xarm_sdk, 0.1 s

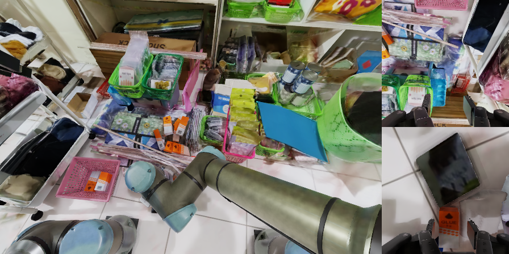R 210 111 61, 15 -9 -98, 48 87 -1, 50. L 360 461 508, 47 0 -88, 0 100 0, 49. Camera 81 -1 757, 51 6 -86, 8 -100 -2
right.set_servo_cartesian([210.1, 111.0, 60.6, -179.6, 10.2, 151.1])
right.set_gripper_position(489)
left.set_servo_cartesian([360.3, 461.0, 508.2, 179.8, 28.2, 179.9])
left.set_gripper_position(479)

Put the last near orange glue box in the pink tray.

right.set_servo_cartesian([213.4, 108.3, 36.9, -179.4, 10.1, 151.2])
right.set_gripper_position(485)
left.set_servo_cartesian([360.0, 461.1, 508.2, 179.8, 28.2, 180.0])
left.set_gripper_position(481)
